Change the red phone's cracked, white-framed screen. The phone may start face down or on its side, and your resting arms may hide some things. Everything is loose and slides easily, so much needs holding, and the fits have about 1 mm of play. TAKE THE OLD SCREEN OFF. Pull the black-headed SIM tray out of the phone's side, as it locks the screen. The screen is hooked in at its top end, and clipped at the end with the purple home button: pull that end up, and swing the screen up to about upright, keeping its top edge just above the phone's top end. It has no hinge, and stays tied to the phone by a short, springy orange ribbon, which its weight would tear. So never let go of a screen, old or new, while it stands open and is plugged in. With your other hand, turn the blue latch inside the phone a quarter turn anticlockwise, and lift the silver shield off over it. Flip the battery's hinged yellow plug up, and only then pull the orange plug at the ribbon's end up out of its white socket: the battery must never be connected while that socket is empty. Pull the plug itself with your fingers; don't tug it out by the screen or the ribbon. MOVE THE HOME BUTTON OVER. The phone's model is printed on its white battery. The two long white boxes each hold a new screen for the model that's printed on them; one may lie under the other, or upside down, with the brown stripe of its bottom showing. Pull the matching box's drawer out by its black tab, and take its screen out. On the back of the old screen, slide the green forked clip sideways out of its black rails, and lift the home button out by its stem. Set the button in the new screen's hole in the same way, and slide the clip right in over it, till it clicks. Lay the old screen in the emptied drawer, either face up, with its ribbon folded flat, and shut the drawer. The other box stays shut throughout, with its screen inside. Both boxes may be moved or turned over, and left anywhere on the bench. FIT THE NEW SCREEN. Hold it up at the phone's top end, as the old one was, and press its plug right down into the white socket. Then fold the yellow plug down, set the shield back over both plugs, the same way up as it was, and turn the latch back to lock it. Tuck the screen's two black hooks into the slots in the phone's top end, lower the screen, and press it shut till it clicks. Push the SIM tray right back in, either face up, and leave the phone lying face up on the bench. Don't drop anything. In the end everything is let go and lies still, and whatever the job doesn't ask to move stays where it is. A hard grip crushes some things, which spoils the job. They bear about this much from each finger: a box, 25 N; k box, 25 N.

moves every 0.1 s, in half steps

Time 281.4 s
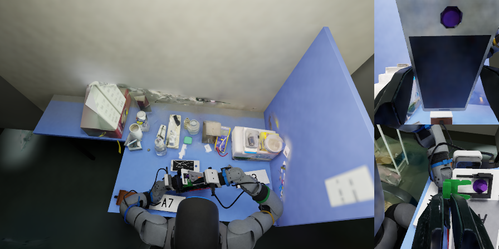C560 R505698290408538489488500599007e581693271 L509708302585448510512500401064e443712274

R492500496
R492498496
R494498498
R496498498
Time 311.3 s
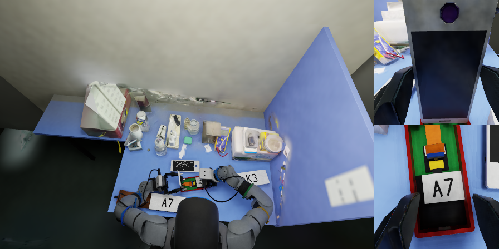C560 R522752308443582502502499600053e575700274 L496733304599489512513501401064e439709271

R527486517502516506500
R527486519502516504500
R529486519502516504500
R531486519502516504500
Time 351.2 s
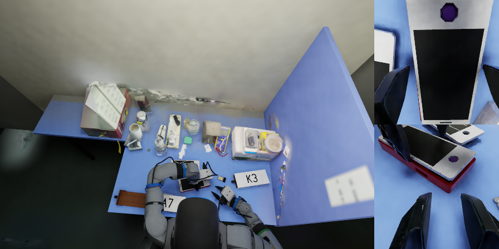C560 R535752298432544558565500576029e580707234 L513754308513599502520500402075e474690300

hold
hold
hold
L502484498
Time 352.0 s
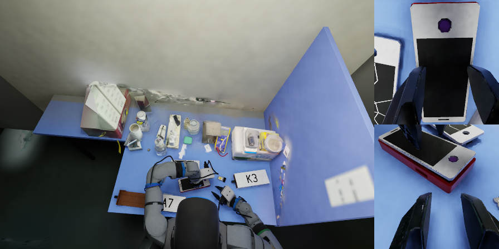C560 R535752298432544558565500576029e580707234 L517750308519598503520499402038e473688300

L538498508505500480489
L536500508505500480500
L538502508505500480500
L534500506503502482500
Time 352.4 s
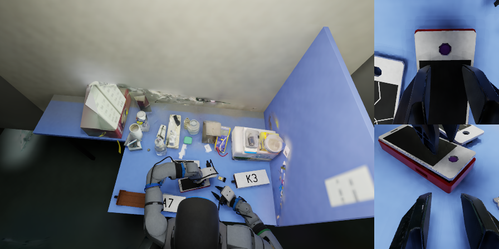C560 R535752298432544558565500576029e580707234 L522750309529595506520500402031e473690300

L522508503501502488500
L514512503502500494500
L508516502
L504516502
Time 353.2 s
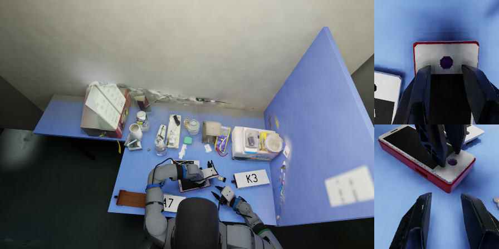C560 R535752298432544558565500576029e580707234 L525754310533594506520500402031e474692300

L500504500
L500504498
L500504498
L500504498
L500504498
L500504498
L498504498
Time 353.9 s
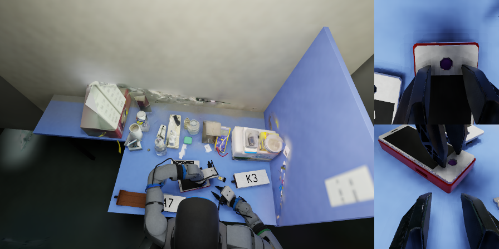C560 R535752298432544558565500576029e580707234 L525754310533594506520500402031e474692300

L498504498
L494478502498502502500
L488450507498504506500
L469450525497508520540
L456466538495512528540
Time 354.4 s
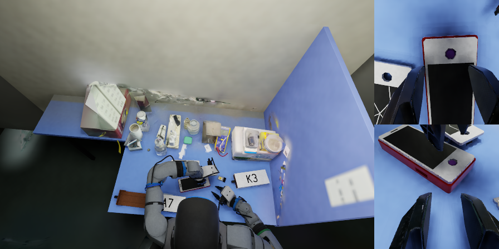C560 R535752298432544558565500576029e580707234 L522748312528596504515499401054e475687300

L440492553498514538536
L433500561500516542517
L437504559500516540507
L443502557502512534500
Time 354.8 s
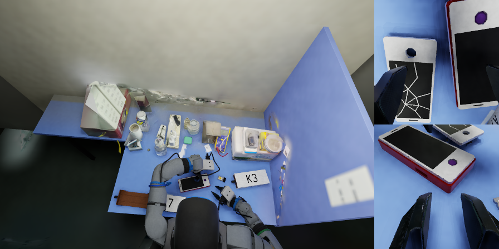C560 R535752298432544558565500576029e580707234 L513748319506600499505499400080e481681300

L450502548503510528500
L468498536505506518500
L474496533505504516500
L477494531503504514500
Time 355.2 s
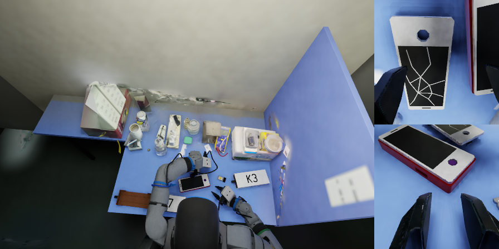C560 R535752298432544558565500576029e580707234 L508749323495600498500498400080e484681300

L478494533505504514500
L477494531507502512500
L479494527507502512500
L479494525505502512500
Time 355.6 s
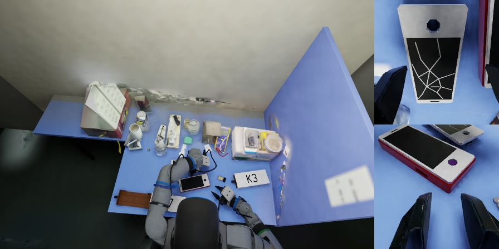C560 R535752298432544558565500576029e580707234 L506749326489599498498498400080e486682299

L479494525505504512500
L479496525504502510500
L483496519504500508500
L489496515504500506500
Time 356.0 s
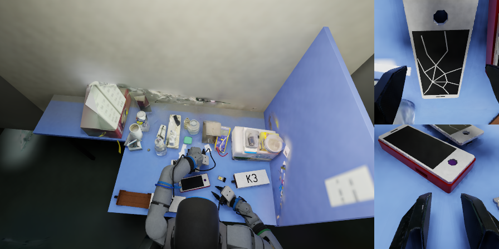C560 R535752298432544558565500576029e580707234 L504749328486599498496498400080e488683299

L491496512
L493496512
L490494510
L492494510
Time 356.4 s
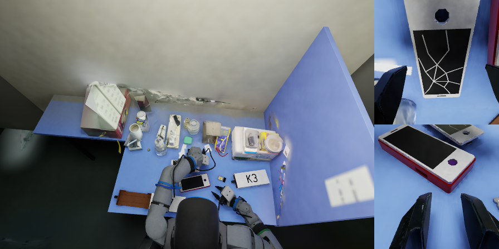C560 R535752298432544558565500576029e580707234 L504750328485599498495498400080e488683299

L494496508
L496494508
L498496506
L500496504
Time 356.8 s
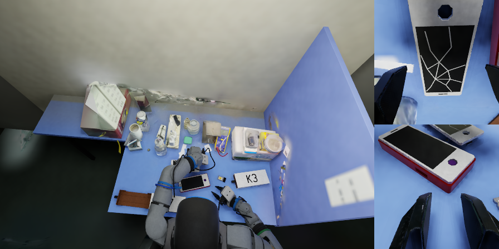C560 R535752298432544558565500576029e580707234 L503749329484599499496499400080e488683299

hold
hold
hold
hold
L498514500
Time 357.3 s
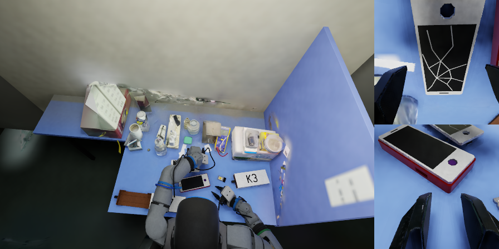C560 R535752298432544558565500576029e580707234 L503749330484599500496499400080e488683299

L496524498
L494530498
L496522498
L496520500
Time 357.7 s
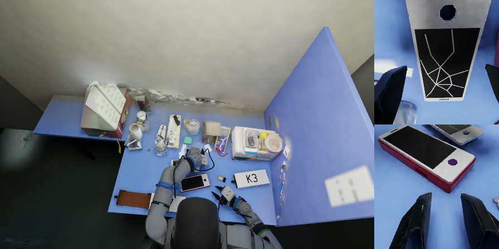C560 R535752298432544558565500576029e580707234 L503752330484599500496499400080e488686299

L496520498
L494522498
L494520498
L496522498
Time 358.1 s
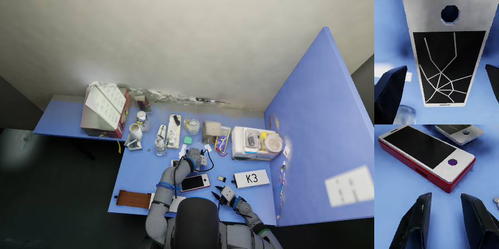C560 R535752298432544558565500576029e580707234 L502755330484599500496499400080e488688298

L496518498
L496514498
L496508498
L496506498
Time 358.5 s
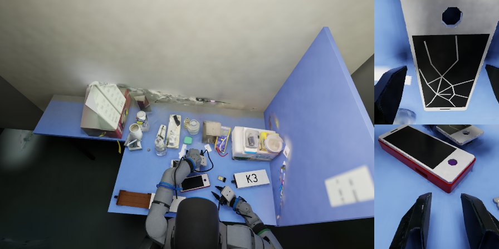C560 R535752298432544558565500576029e580707234 L502756330484599500496499400080e488689298

L498506496
L498506496
L498506496
L500504498
hold
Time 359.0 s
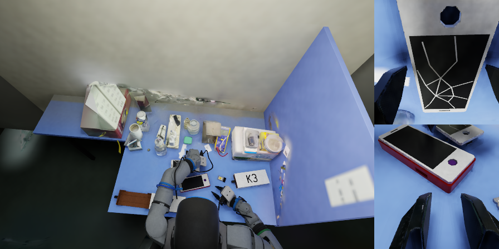C560 R535752298432544558565500576029e580707234 L502757329484599500496499400080e488689298

hold
L500500500500498500472
L500500500500498500472
L500500498500498498483
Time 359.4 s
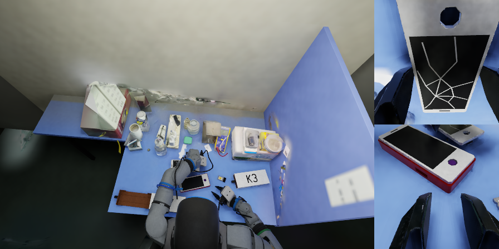C560 R535752298432544558565500576029e580707234 L502757330484599500496499400064e489690298

L500500498500500498490
L500500498498500498490
L500500500498500500490
hold
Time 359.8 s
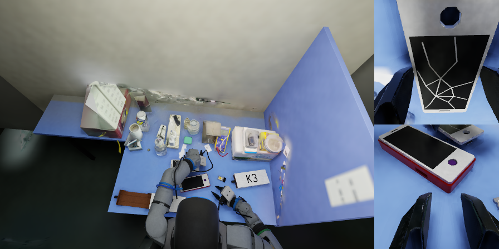C560 R535752298432544558565500576029e580707234 L502757330484599500497499400064e488690298

hold
hold
hold
R477482487494488494500 L500462498
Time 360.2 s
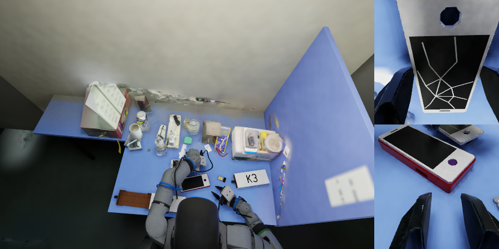C560 R535752297432545558565500576029e580707234 L502757330484599500496499400064e488688298

R457462474487476489500 L500426498
R453462472487476489500 L493430488500498498490
R461474478490484494500 L489458478498500494490
R471486483490490496500 L485478475498500494490
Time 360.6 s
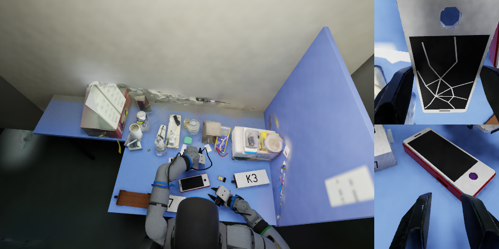C560 R529746294429552547555500583029e583703236 L499747329484599500496499400064e483679300

R477486485492490496500 L489476478500502494490
R475486485492488496500 L491476480500502494490
R477488485492488496500 L489474480500502494490
R481492489494492498500 L493480486
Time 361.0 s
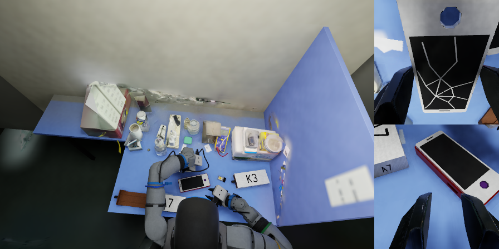C560 R525744292428556540549502587029e584702239 L495743325486599499495499400064e477675300

R483496487494494498500 L491486484500502494490
R483496489494492498500 L489492482502502492490
R481494489494490496500 L483490479502500492490
R481496487494490496500 L487490479502502492490
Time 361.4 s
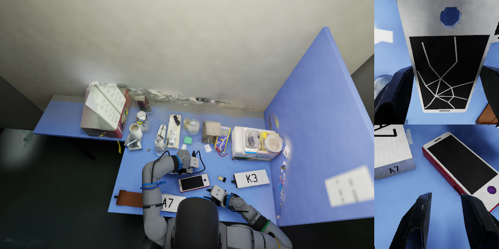C560 R523743290427559536546502589029e584702241 L491743322489599499495499400064e471672300

R479498485492490496500 L487490479500502492490
R479498485492492496500 L485492479500504492490
R479498485492492498500 L485492479502504492490
R483498487494492498500 L491492482502504492490
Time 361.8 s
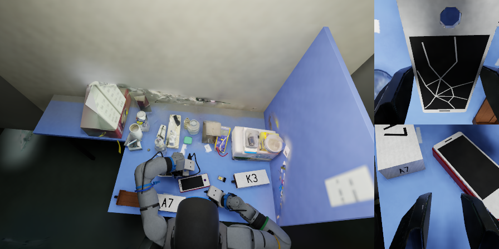C560 R520743288427562530541504591029e584702244 L486742319492600499495498400064e464671298

R483500489494492498500 L491492482502502492490
R481502489494492498500 L489492482502502492490
R479506487494490498500 L487492481500504492490
R479506485494490498500 L485492479500504492490
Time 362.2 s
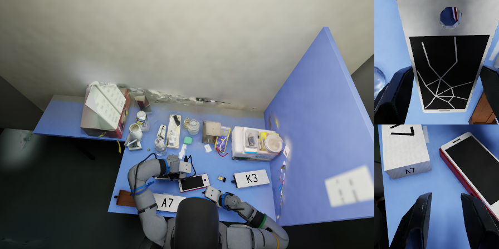C560 R517743287427564525537506593029e584703247 L483741315495600498495498400064e458670296

R479506485494490496500 L485494479502504492490e461502484
R481506487494490496500 L483494479502504492490
R481508487494490496500 L485494481504506492490
R483506487494492496500 L491494486502506494490
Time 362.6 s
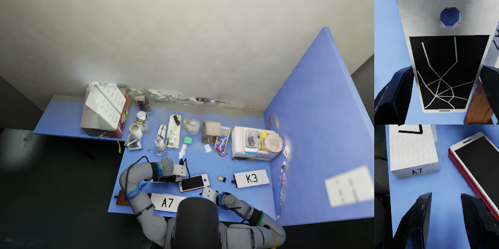C560 R515744285428566520532507594029e582705250 L478741311499600497495497400064e452669293

R483508487494492496500 L489494484502506494490
R481510487494492496500 L487494485502504494490
R479512485492490498500 L481494481502504494490
R481516487492490496500 L483496479502506494490
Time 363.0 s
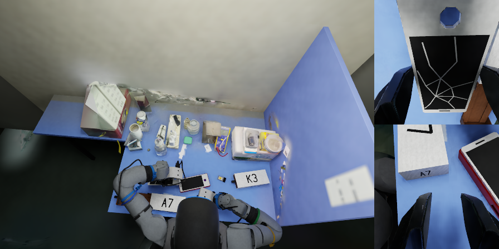C560 R512745283428568514528510596029e580707253 L475741308501600498495498400064e447669289

R483516489494490494500 L483496479502506494490
R483516487494490494500 L483496479502506494490
R483516487494490494500 L483494479500506494490
R488514491496492496500 L487496485500506494490
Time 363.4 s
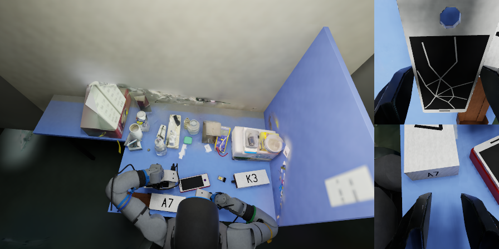C560 R509748281429570508523513597029e578709256 L470740305504600498494498400064e441668284

R488514493496492496500 L487496483500506494490
R486516491496492496500 L485496483502506494490
R482518491496490496500 L481496479502504494490
R483520489496490494500 L481498479502506494490
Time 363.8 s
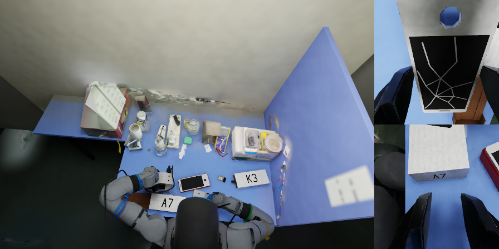C560 R506750280430571502519515597029e576711259 L466739302508600498494499400064e437669278

R484520491496490494500 L481498477500506494490
R483520489496490494500 L481496477500508494490
R483520489496488494500 L481496477500508494490
R488516491498490496500 L485498483500506496490
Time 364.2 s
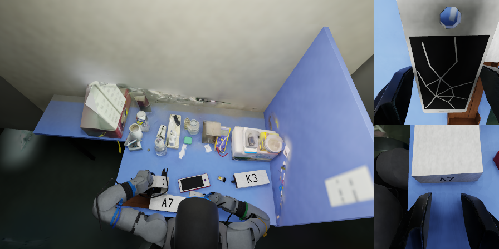C560 R504753278432573497514517598029e573712261 L462739298512599498494499400064e433670270

R492510496500494496500 L485498483500506496490
R496504498 L483498481500506496490
R496500502 L481496479502506494490
L479496479500508496490
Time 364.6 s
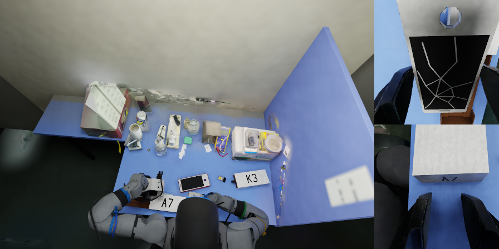C560 R504754277433574495513518598029e572713262 L458739294515599498494499400064e430673261

L481496479502508496490
L479496479500508496490
L477498479500506496490
L481498485500506498490
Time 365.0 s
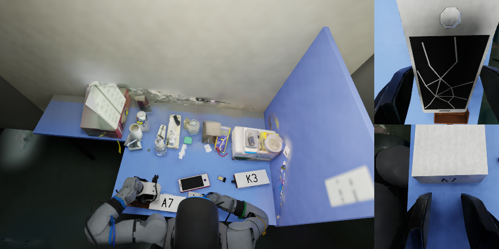C560 R503754278433574496512517598029e572713263 L454738291518598497492499400064e429675253

L481498485502506498490
L479500485500506498490
L475502481500506496490e505488476
L475502483500506496490e505484482
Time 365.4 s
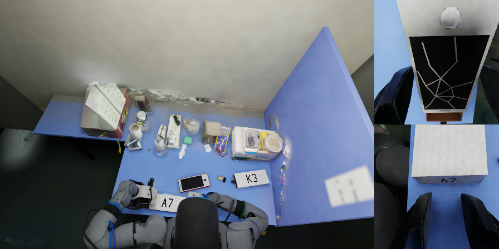C560 R503754278433574495512517598029e572713263 L450739286520598495491496401064e429676248

L479498487504506496490
L486494499508504494490
L483500489
L488506495
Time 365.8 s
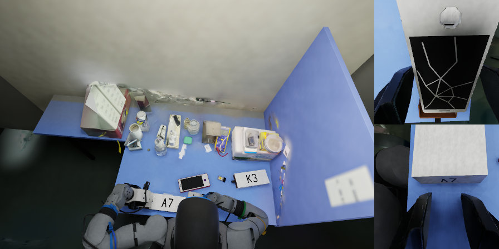C560 R503754278433574495512517598029e572713263 L446740284521598495489497401064e430673246

L496508506504504500490
L500510510504504502490
L498514500500502504490
L498516496
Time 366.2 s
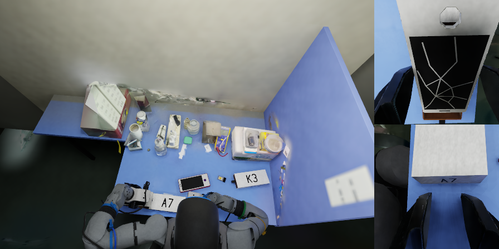C560 R503754278433574495512517598029e572713263 L446742285521598497488500401064e430673248

L496514496498500506490
L498514496
L498510498
L500510496
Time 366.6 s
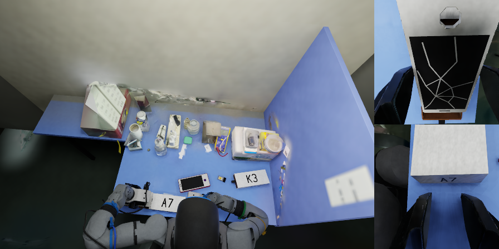C560 R503754278433574495512517598029e572713263 L445744285519598497488499401064e430673249

L498508496500500504490
L498510496e501488512
L498510496e501488514
L502506504502502504490
